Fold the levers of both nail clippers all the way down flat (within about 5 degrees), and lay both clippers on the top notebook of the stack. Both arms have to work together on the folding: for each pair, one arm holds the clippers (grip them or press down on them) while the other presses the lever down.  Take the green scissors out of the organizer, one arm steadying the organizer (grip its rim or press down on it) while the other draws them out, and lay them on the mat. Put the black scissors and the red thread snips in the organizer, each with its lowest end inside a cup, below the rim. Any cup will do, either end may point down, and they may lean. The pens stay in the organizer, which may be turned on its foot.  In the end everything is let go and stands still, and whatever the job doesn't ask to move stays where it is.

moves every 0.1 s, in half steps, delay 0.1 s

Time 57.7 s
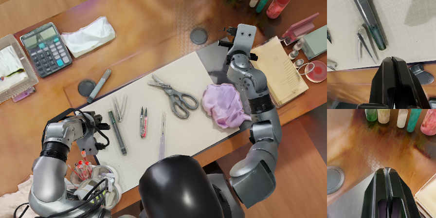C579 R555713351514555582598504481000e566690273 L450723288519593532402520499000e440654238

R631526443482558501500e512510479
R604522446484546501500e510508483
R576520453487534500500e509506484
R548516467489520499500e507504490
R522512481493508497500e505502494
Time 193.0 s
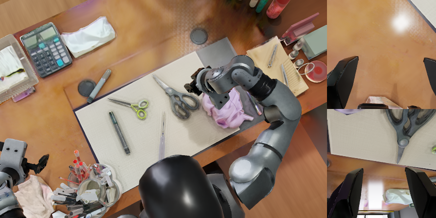C579 R518710313469592525430495429046e568667284 L408710261514583555597499476072e435655208

R418586496505500494500e432540515
R444558497508498493500e450524508
R476530500507498494500e477512503
R493510501
hold
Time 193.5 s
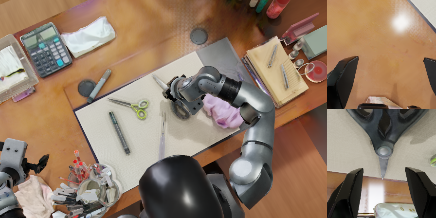C579 R502726313472592526429498430046e555675287 L408710261514583555597499476072e435655208

R495500498
R495498498
R495500498
R496498498
hold
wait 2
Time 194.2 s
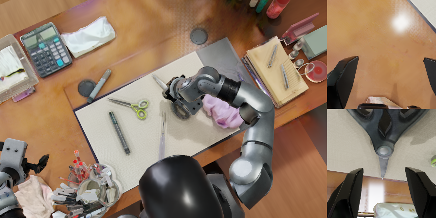C579 R502726312472592527429499429046e555676287 L408710261514583555597499476072e435655208

hold
R500512500
R501524498
R503534499
R504538500
R504528500
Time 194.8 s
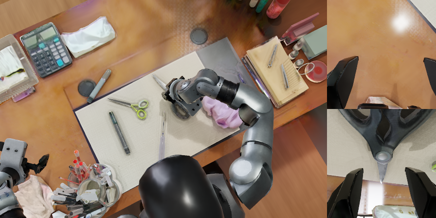C579 R501729312471592527430499429046e554677286 L408710261514583555597499476072e435655208

R506530501
R507534499
R504532500
R504520500500502500460
R504510500498502499460
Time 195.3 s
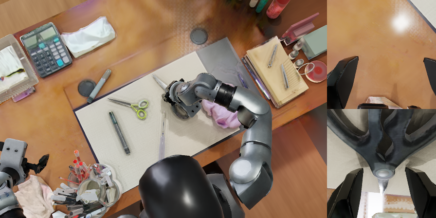C579 R501734312471592527430499429046e554679285 L408710261514583555597499476072e435655208

R505508498498500499468
R506508496498500499474
R506506496499500497474
R508506497499500497474
R506496496
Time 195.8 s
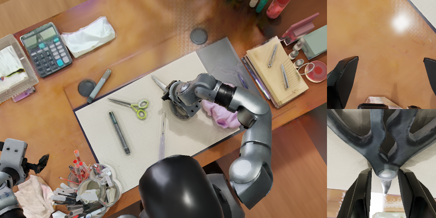C579 R501735313471591528430499429027e554680285 L408710261514583555597499476072e435655208

R506482496
R505472498
R497460501
R491464505
R492464503
R494462504
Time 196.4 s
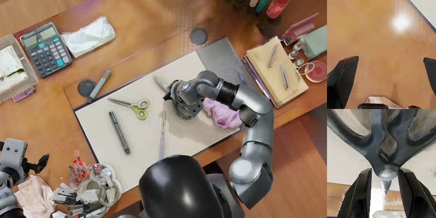C579 R503731312473593527430500429027e555677286 L408710261514583555597499476072e435655208

R494456504
R494454504
R494464504
R494476504
R494486504
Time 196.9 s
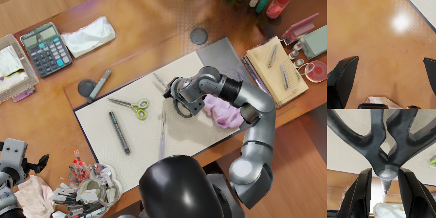C579 R503725312473593526430500429027e555675287 L408710261514583555597499476072e435655208

R493488506
R493488506
R496490505
R497494503
R497496501
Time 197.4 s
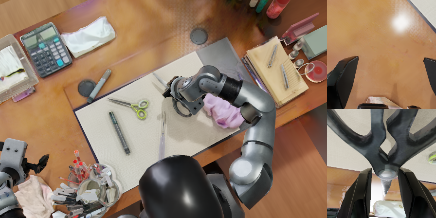C579 R502723312472592527430499429027e555674287 L408710261514583555597499476072e435655208

hold
hold
hold
R496500498499500502490e500500500
R488498492496500505490e497500501
R476494480491498511490e496500500
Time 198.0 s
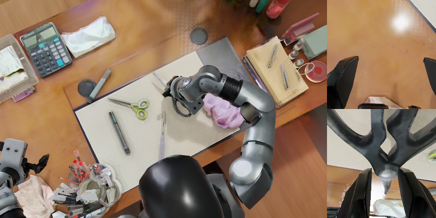C579 R502723312472592527430499429027e555674287 L408710261514583555597499476072e435655208

R462492467484498517490e493500501
R448486454478496523490e490502502
R438480443472494527490e488502503
R430472433468494532490e486500502
R423462423463494534490e485500504
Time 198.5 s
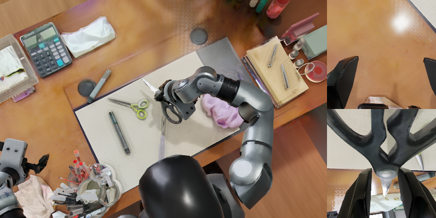C579 R492719305457589515432479429027e554674288 L408710261514583555597499476072e435655208

R420452415457494537490e483500503
R418442410451494539490e481500502
R420432406448494542490e481500502
R421420404443496542490e479500503
R427410405438496540490e477500503
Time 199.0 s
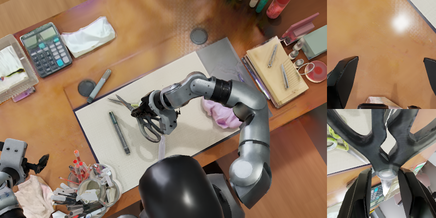C579 R475707288433573487447440440026e550674289 L408710261514583555597499476072e435655208

R431400409434496538490e474498504
R438394414429498536490e475498502
R445392422426500532490e475498502
R452392432424502527490e475498502
R459396441424502522490e475496502
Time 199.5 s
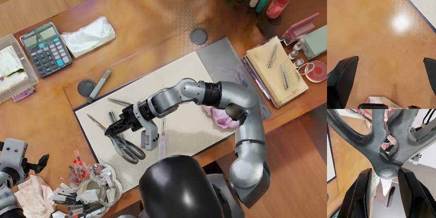C579 R461685270418538458468408478026e544673289 L408710261514583555597499476072e435655208

R463404452422504517490e473496501
R465414462421504510490e474496499
R466426469422506502490e472496498
R468438474425506496490e472494498
R468454479428506489490e472494498
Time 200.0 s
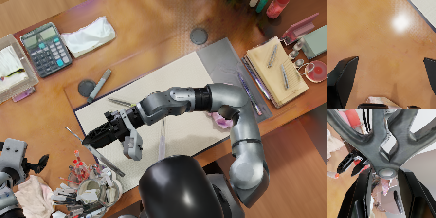C579 R452666262413504451478408532026e539672289 L408710261514583555597499476072e435655208

R469472481431506482490e473494496
R471488482436506477490e473494496
R472502479440506473490e475494497
R475516473444504468490e476494495
R479528469450502464490e476494495
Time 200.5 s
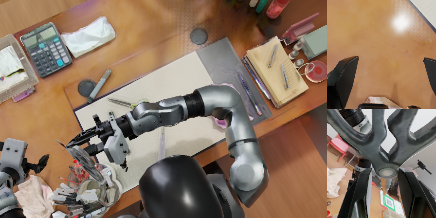C579 R446661257410495456469437571026e533670289 L408710261514583555597499476072e435655208

R484536467457500460490e476494495
R491542463464500459490e478494494
R497546459468500459490e478494494
R502550457473498459490e480494495
R507550457476496461490e483494494
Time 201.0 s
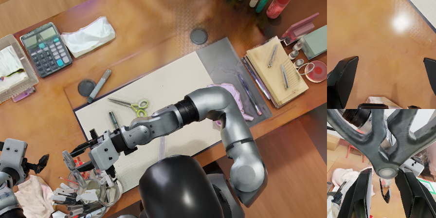C579 R444669250410509457456471585026e528669288 L408710261514583555597499476072e435655208

R510548458481496465490e483494494
R514544460486496467490e485496495
R515538463489496471490e486496496
R515532467489496475490e489498495
R513526475491496481490e493498497
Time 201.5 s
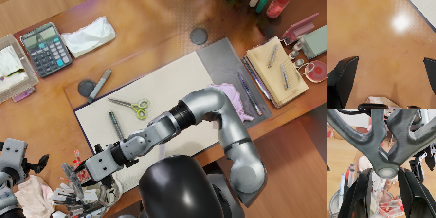C579 R446678242416525452449492586026e525667287 L408710261514583555597499476072e435655208

R511520481493496486490e495500498
R507510485497498492490e495500498
R502504490e496500498
R501500494
R497498497
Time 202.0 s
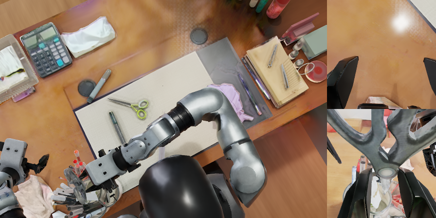C579 R449683239419532450448501585026e524667287 L408710261514583555597499476072e435655208

R497496497
R496494498
R496494498
R498496499
hold
hold
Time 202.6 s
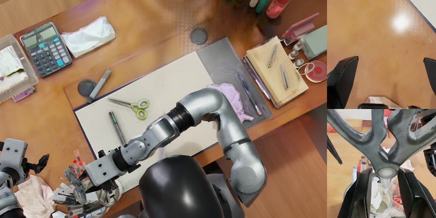C579 R448682238419531450447501585026e524667287 L408710261514583555597499476072e435655208

hold
hold
R494510495504508491490
R486518492508516482490
R488520492509516480490
R489524499508516482490
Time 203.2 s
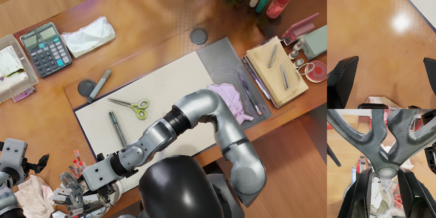C579 R447684237419537454451501587026e521665285 L408710261514583555597499476072e435655208

R488528501508516482490
R490526498507514485490
R496530500506510487490
R498534504505508489490
R499538502504508491490
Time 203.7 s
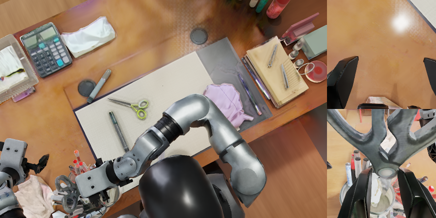C579 R445689236419547464460501592026e516665282 L408710261514583555597499476072e435655208

R499540502503506493490
R501540503
R500536504
R502534505
R503532503
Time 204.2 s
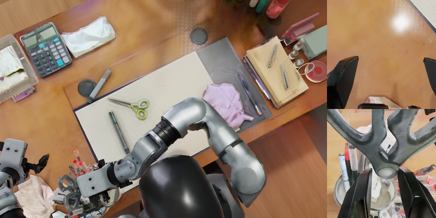C579 R445696236420551467463502593026e515668281 L408710261514583555597499476072e435655208

R502528501
R501524503
R502522501
R503522499
R502518501
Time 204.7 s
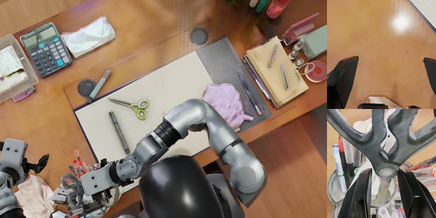C579 R445701237420551468464501593026e516671281 L408710261514583555597499476072e435655208

R502516501
R503516499
R503516499
R501514498
R501514498
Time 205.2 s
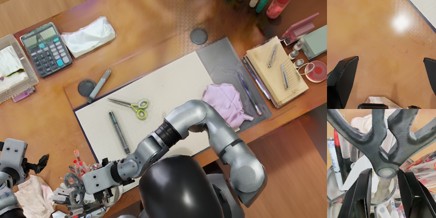C579 R445704237420551468464501593026e517672281 L408710261514583555597499476072e435655208

R503514499
R503514499
R503512499
R503512499
R503512497
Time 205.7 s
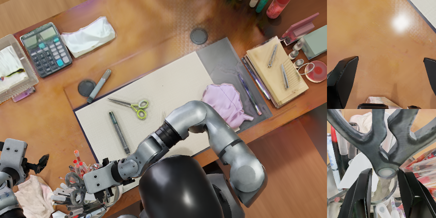C579 R445706237420551468464501593026e517674280 L408710261514583555597499476072e435655208

R503512499
R503512499
R501512498
R502512496
R503510497
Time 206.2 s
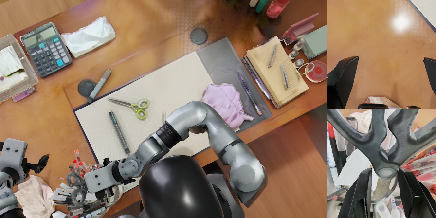C579 R446708237420551469464501593026e517675280 L408710261514583555597499476072e435655208

R503508497
R503506497
R503504497
R503504497
R502504496
R502502496
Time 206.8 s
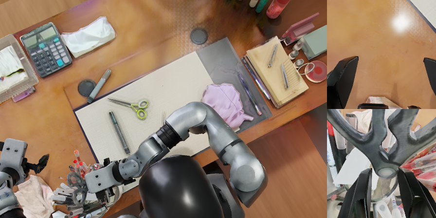C579 R446709237420551468464501593026e517675280 L408710261514583555597499476072e435655208

hold
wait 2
R500502500500500500517
R500502500500500500517
R500500500500500500515
hold
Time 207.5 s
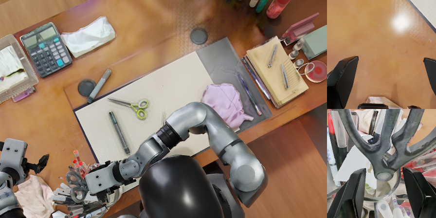C579 R446709237420551468463501593040e517675280 L408710261514583555597499476072e435655208

hold
hold
hold
R509494504
R518486508
R526480510
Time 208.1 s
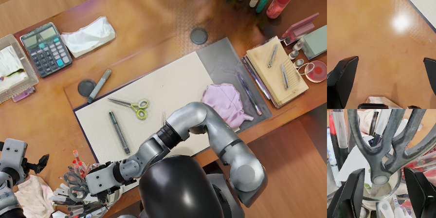C579 R447708237420551468463501593042e518675280 L408710261514583555597499476072e435655208

R526478510
R523480506
R523480506
R524480511
R525480513
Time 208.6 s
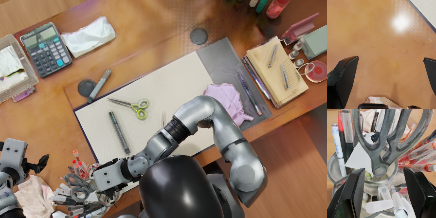C579 R452705239420550468463501593042e522673284 L408710261514583555597499476072e435655208

R525480512
R524478511
R521482507
R520482509
R521482512
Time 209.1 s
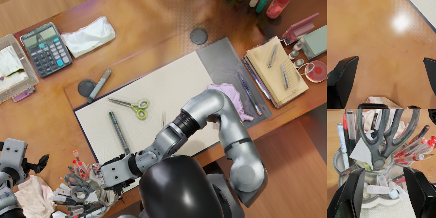C579 R457701242420550468463501593042e527670287 L408710261514583555597499476072e435655208

R524480515
R525478513
R525478513
R525478513
R520484509
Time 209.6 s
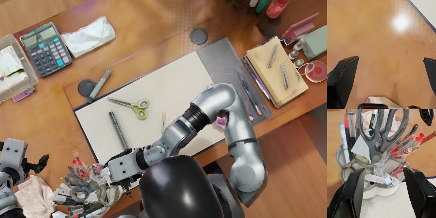C579 R462696245420550468464501593042e532667289 L408710261514583555597499476072e435655208

R513490506
R504496500
hold
hold
hold
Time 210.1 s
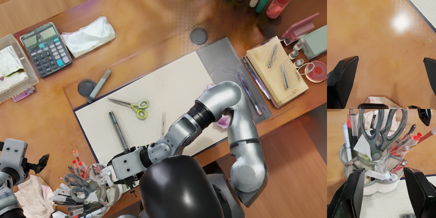C579 R464695246420550468463501593042e535666290 L408710261514583555597499476072e435655208

hold
hold
hold
hold
hold
